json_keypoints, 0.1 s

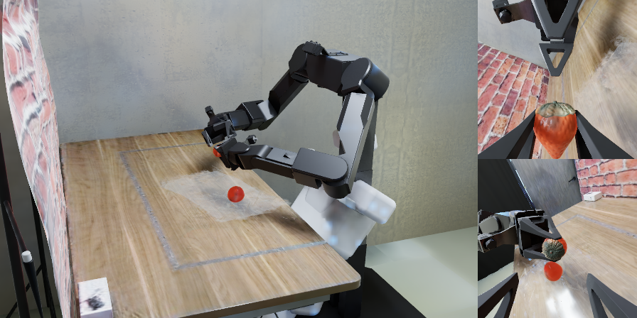R 418 -97 182, 31 94 -13, 86 -34 -39, 74. L 442 -19 168, 30 -94 -14, -42 0 -91, 38. Camera 984 1688 792, -32 -88 -34, -94 34 0
{"right": {"points": [380.3, -210.2, 197.7, 377.4, -81.4, 200.0, 457.7, -113.1, 163.2]}, "left": {"points": [405.6, 93.9, 185.1, 429.6, -19.1, 141.5, 454.1, -19.3, 194.1]}}

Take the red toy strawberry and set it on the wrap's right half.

{"right": {"points": [389.7, -183.1, 194.0, 386.5, -54.1, 196.0, 467.9, -86.6, 158.9]}, "left": {"points": [405.5, 93.9, 185.1, 437.6, -19.1, 158.6, 446.0, -19.2, 176.8]}}
